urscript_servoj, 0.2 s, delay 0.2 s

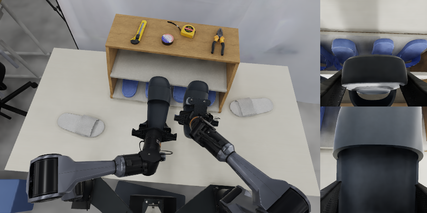R joints 33 83 -55 -31 46 62, 300 -139 176, 56 -5 -83, -6 -100 1, 76. L joints -76 94 -60 56 58 78, 246 13 178, 75 -3 -66, 3 100 -1, 65. Camera 2 -4 893, 42 1 -91, 8 -100 3
servoj([0.5790, 1.4493, -0.9547, -0.5481, 0.8068, 1.0784]) # right
rq_move(59) # right
servoj([-1.3289, 1.6387, -1.0404, 0.9853, 1.0055, 1.3551]) # left
rq_move(89) # left

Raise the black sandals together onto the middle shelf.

servoj([0.3364, 1.5364, -1.0217, -0.4405, 0.6814, 0.8052]) # right
rq_move(163) # right
servoj([-1.2192, 1.8248, -1.2762, 0.9756, 0.9290, 1.4892]) # left
rq_move(192) # left
